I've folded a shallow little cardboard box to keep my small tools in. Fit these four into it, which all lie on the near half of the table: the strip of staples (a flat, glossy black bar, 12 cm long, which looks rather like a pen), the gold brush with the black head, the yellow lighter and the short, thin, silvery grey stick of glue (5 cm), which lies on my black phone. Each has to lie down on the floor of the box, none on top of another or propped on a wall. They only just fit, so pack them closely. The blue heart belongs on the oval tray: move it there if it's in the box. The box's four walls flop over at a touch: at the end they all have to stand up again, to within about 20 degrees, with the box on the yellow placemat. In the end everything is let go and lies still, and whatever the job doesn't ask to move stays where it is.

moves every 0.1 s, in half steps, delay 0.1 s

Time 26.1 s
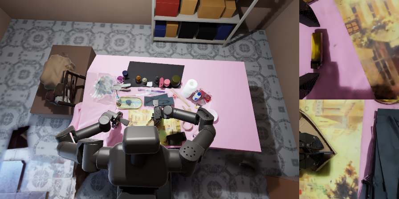C570 R516819317499600500600501508011e586719288 L430823314500600500460500408102e372726262

L499502496
hold
hold
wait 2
R500488500 L500500500500500500467
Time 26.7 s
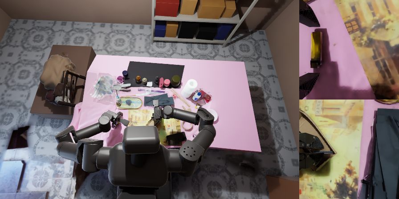C570 R516819317499600500600501508011e586719288 L430823313500600500460500408102e372726262

R500474500 L500502500500500500467
R499462501 L500500500500500500472
R497456503 L500500500500500500487
R524456507500486500531 L500484500500500500488
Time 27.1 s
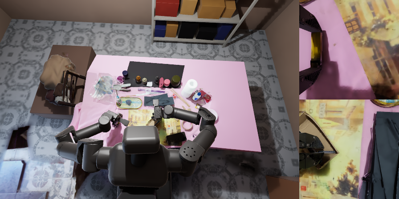C570 R517813316500600499600500508011e588717288 L430824313500600500460500408082e372725262

R550456512501470499531 L500468500500500500488
R578472520501458499523 L501450504
R591488518500450500508 L502440507
R608500521501452499500 L531440508503504500490
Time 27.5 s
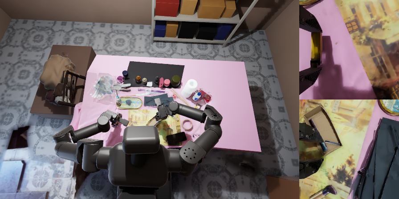C570 R527807317499600499594501533040e593709288 L430817312500600499460499408082e371724262

R608502521501452499500 L560444508503510500490
R599502518500454497500 L601462506501516496490
R589500520501456499500 L617478505500520497490
R570498515501466499500e524486476 L627494504501520499490
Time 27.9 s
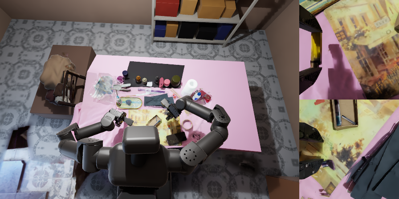C570 R548808321500600499576501565041e599702285 L443808313499600499453499412082e376728266

R555496509501474499500 L626504505501518499490
R524500501499486501500 L624508501501516499490
R510500496 L625508504501516499490
L624508501500518500490
